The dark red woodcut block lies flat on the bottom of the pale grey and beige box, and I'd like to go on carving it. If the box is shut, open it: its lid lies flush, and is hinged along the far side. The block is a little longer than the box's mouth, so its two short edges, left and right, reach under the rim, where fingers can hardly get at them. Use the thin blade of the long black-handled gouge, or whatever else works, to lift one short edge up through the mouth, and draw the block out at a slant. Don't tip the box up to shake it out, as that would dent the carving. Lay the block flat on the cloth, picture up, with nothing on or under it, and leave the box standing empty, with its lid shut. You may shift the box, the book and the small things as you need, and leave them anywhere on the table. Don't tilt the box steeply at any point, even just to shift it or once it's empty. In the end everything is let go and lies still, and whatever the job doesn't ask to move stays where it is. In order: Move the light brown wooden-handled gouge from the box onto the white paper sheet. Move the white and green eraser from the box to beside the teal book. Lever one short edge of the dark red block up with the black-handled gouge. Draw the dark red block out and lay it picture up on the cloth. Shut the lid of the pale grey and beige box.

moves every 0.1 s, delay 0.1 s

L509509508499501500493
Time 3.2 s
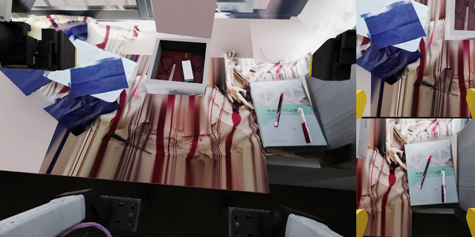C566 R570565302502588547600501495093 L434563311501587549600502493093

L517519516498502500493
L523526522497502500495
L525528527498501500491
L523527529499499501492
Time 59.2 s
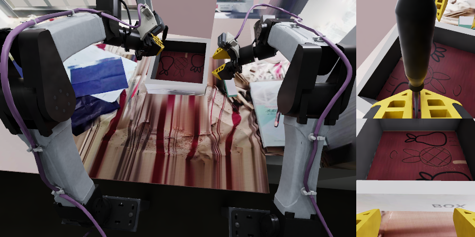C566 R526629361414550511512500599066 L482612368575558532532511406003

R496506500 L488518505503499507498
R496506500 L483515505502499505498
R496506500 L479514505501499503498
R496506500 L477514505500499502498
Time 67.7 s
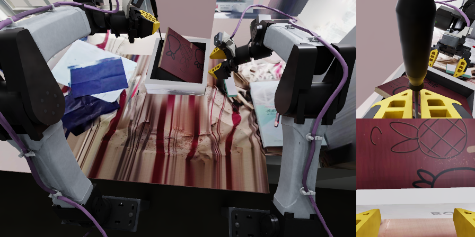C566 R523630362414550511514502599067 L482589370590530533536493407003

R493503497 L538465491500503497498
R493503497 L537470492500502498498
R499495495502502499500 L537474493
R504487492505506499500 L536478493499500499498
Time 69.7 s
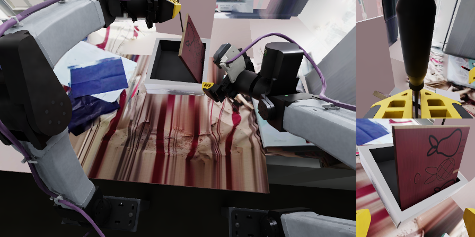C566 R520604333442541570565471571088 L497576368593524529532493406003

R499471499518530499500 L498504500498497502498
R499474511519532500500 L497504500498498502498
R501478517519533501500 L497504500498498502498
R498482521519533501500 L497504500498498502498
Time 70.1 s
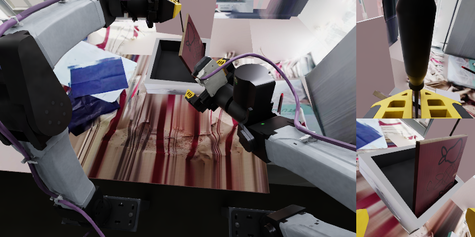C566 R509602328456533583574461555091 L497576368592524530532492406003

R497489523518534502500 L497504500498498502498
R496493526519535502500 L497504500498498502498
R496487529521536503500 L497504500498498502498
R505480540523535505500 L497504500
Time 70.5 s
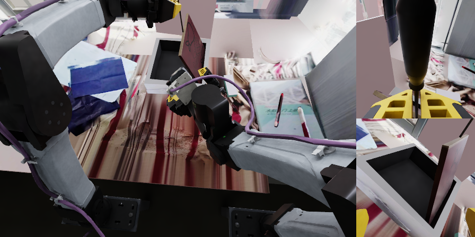C566 R499610328472530591579453539091 L497576368592525530533492406003

R514476547523533507500 L498503500
R525480551522531507500 L498503499
R530486552520529506500 L499503499
R531488546517525505500 L499502499
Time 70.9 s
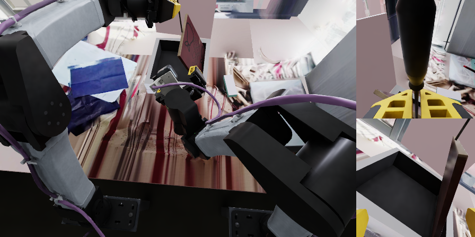C566 R495614340494515599585449513091 L497577368591526532535492407003

R531487541515522504500 L499502499
R529483528512518503500 L499502499
R527484521509515502500 L500502499
R527488514506512501460 L500502499
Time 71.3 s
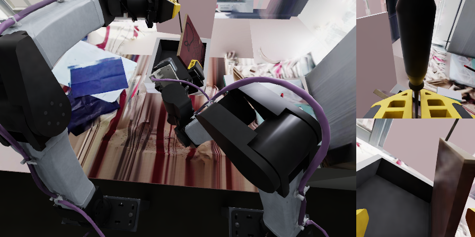C566 R496614347503506600587451500091 L497577368591527532535492407003

R525489513505511501460 L500502499
R523490512505510501460 L500501499
R521491512504509501460 L500501498
R519493512503508501460 L500501498
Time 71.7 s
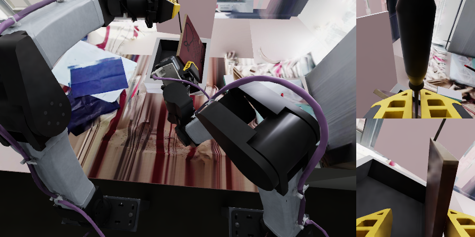C566 R499612348508504600587451495034 L496577368591527532536492407003

R515496511502506500476 L503500497
R514496511502505501491 L502495500504502498498
R510499511501503502492 L497492505506501497498
R509499511501502502492 L494491507507500497498
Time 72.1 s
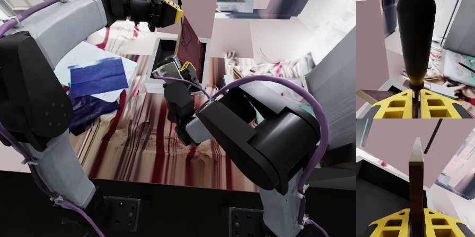C566 R500611348512502599586450490008 L498580366591530529534486407003

R510499511501502502492 L494491507507500497498
R509499507501502502492 L488477508507498497498
R508499503501502502492 L482463509507496497498
R508499502501502502492 L482460510508496497498
R510500503501503502492 L477446512510492497498
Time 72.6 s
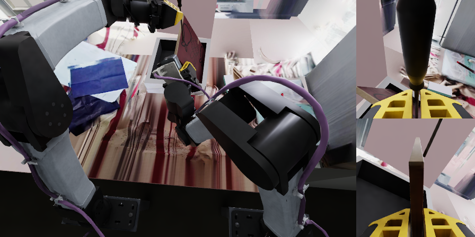C566 R501611348512502599586450490008 L498580365591532528535483408003

R510500504500503502493 L471437514512488498498
R510500504500503502493 L467431513512485498498
R510500504500503502493 L472433510514487498498
R511500504500503502493 L477439508515490497498
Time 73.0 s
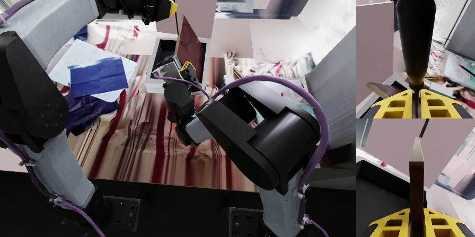C566 R500611348512502599586450490008 L494575367588534534542481411003

R511500504500503502493 L474448509514490498498
R510500504500503502493 L470454511514488498498
R510500504500503502493 L465455512514486498498
R510500504500503502493 L465454510514487498498
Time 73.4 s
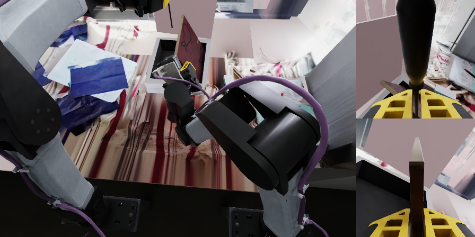C566 R501611348512502599586450490008 L488570368583534543551481416003

R510500504500503502493 L473457507515490498498
R510500504500503502493 L478463507515491498498
R508500503500502502493 L481470507515491498498
R507500502 L480471509515491498498
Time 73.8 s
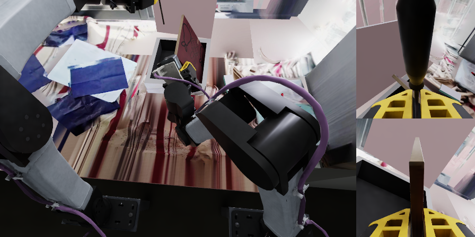C566 R501611348512501599586450490008 L484569368580535548557481420003

R507500502 L480468510516490498498
R507500502 L479464511518490498498
R507500502 L479463510518490498498
R506501502 L481459510519492498498
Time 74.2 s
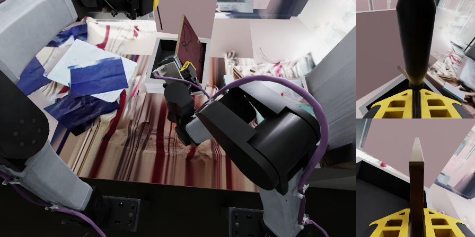C566 R501610348513501599586451490008 L482573369577537552562480424003

R506501502 L483458510519494498498
R506501502 L485457509518495498498
R506501502 L486458508518496498498
R505501502 L486459507517496498498
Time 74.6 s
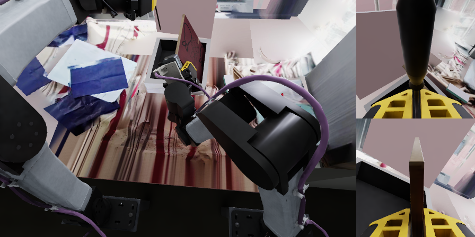C566 R501610348513501599587452489008 L481573369575537555564481426003

R505501502 L486459506517497498498
R505501502 L487459506517497498498
R505501502 L487458506517497498498
R505501502 L487458506517497498498
R505501502 L487459506517497498498
R504502501 L487459506517497498498
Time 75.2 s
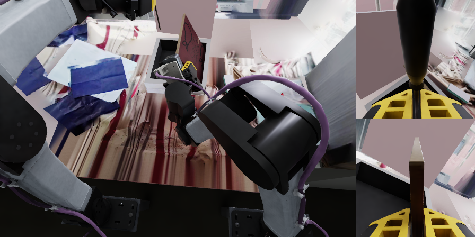C566 R501610348513501599587453489008 L481573369575537556565481426003

R503502501 L487459506517497498498
R503502500 L487459506517497498498
R502502500 L487459506517497498498
R502502500 L489461506516498498498
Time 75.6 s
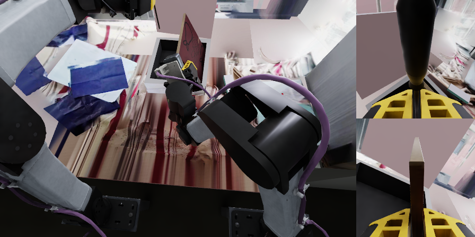C566 R502610348513501599588453489008 L480571369574536557565482426003

R503502500 L494469506514499499498
R502502500 L499481506510500499498
R502502500 L501488507508500499498
R503502500 L501490506507500499498
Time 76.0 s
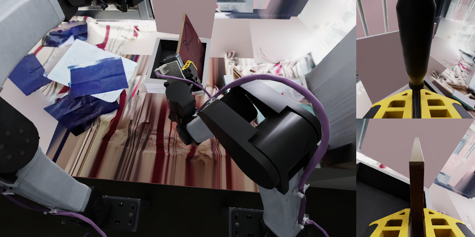C566 R502610348513501599588453489008 L477565369573531561567487427003

R502502500 L501490506507500499498
R502502500 L501491506507501499498
R502502500 L501491506507501500498
R502502500 L501491506507501500498
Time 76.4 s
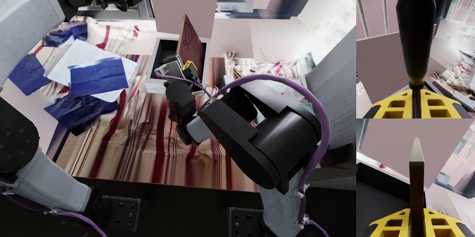C566 R502610348513501599588453489008 L477565370573531561567487427003

R502502500 L501491506507501500498
R502502500 L501491506507501500498
R502502500 L501491506507501500498
R502502500 L501491506507501500498
R502502500 L501492505506501499498
R502502500 L501493504505501500498
R502502500 L501496503503501500498
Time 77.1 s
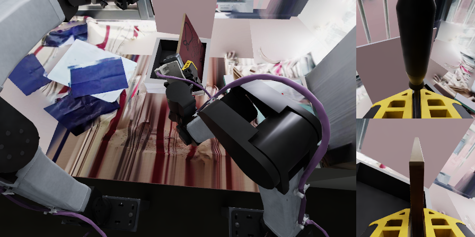C566 R502610348513501599588453489008 L477563370573528562567490426003

R502502500 L501499502
R502502500 L501499502
L501499502
L501499502
L501499502
L501499502
L501499502
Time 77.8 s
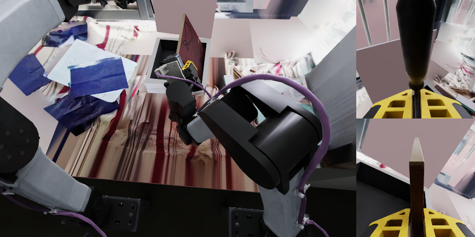C566 R502610348512501599587453489008 L477562371573528562567490426003

L501499502
hold
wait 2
R495489500 L496506503500499502498
R489477501 L491512504499498504498
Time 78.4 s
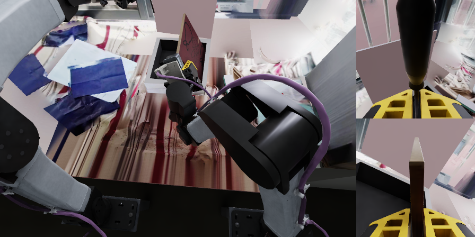C566 R502610348512501599587453490008 L477562371573527562567491426003

R484467501 L487518505497497506498
R480458501 L484523506496496507498
R479447500504501503493 L483529506494495508498
R480435500507502505493 L482533507492494508498
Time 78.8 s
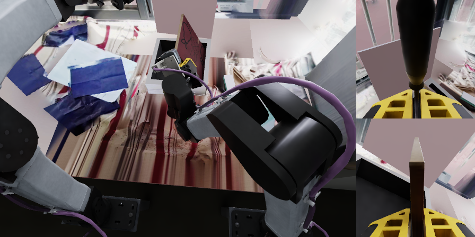C566 R501609349513508599584447493008 L474563371572529564568495426003

R483422499510501507493 L482535507491494509498
R485426500512501509493 L486531506492495507498
R488419499514501511493 L486530505492495507498
R487429500514501511493 L490523504494496505498
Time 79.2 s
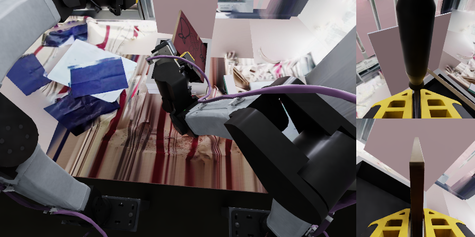C566 R499602349514513598582442496008 L470569372568535565570497429003

R487431500515501512493 L491520503494496504498
R488418498517500513493 L489525504493496505498
R488420498518500513493 L490524504493496505498
R488421498519500514493 L491523503493496504498
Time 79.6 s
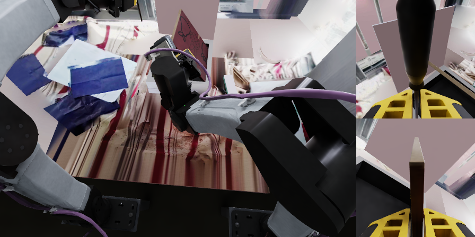C566 R500600349515516598580440498008 L469570373565537566571499430003

R486427500519500515493 L494519503494497503498
R487420498518500514493 L490522503493496504498
R487422498518500514493 L491521503493497504498
R487422498519500514493 L491521503493497504498
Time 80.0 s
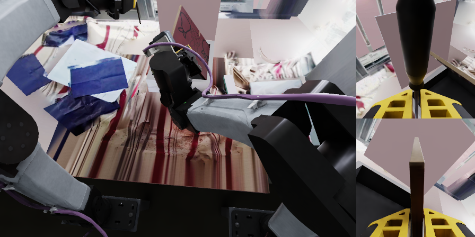C566 R500596349515517598580439498008 L467572373564539566572499431003

R487425498520500515493 L494518502494497503498
R487430487517497508493 L492520501494496504498
R488432475515494500493 L488524500493495506498
R488433476515495501493 L488524499493496506498
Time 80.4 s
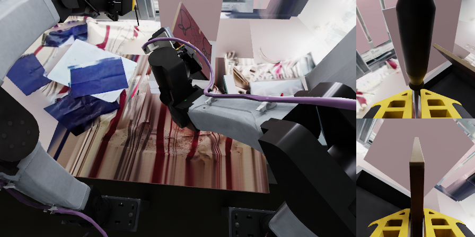C566 R500592347514516598578437500008 L466574374562541567573500432003

R489440470514493497493 L486528492488493505498
R489448467512492494493 L484530486484489504498
R491459459509490489493 L483532476479486503498
R489461457508489488493 L482531468476484502498
